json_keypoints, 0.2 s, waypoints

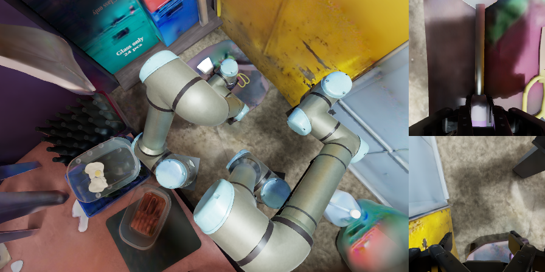R 352 -269 462, 0 0 -100, -62 79 -1, 85. L 475 49 196, 0 0 -100, 74 -67 0, 25. Camera 86 10 1391, 10 10 -99, 17 -98 -9
{"right": {"points": [352.1, -268.6, 581.6, 385.0, -310.7, 461.9, 320.0, -227.7, 461.3]}, "left": {"points": [474.6, 49.8, 316.0, 491.7, 34.2, 196.0, 457.9, 64.5, 195.9]}}

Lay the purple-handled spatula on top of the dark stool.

{"right": {"points": [352.2, -268.7, 581.6, 385.0, -310.9, 461.8, 319.9, -227.5, 461.3]}, "left": {"points": [475.1, 49.9, 311.9, 497.4, 29.5, 191.9, 452.1, 69.3, 191.9]}}
